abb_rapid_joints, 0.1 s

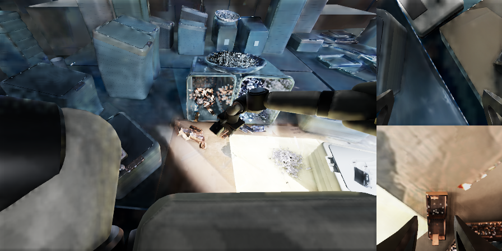R joints -58 41 -73 -95 -22 8 -68, 491 -119 21, 0 0 -100, 78 63 0, 36. L joints -28 134 -46 -91 51 -89 -99, 194 480 302, -21 -31 -93, -82 58 0, 89. Torso joints 555. Base. Camera 64 61 531, 68 0 -73, -1 -100 -1
T_ROB_R: MoveAbsJ [-58.1,41.1,-72.9,-94.6,-22.0,7.7,-68.0], vmax, fine, tool0;
T_ROB_R: g_MoveTo 36.2;
T_ROB_L: MoveAbsJ [-27.7,133.6,-46.3,-91.0,51.5,-89.5,-99.5], vmax, fine, tool0;
T_ROB_L: g_MoveTo 89.3;
Set_torso [554.9];
Set_base [0.0,0.0,0.0];

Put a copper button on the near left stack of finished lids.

T_ROB_R: MoveAbsJ [-57.7,40.9,-72.9,-94.0,-22.3,7.5,-67.8], vmax, fine, tool0;
T_ROB_R: g_MoveTo 35.7;
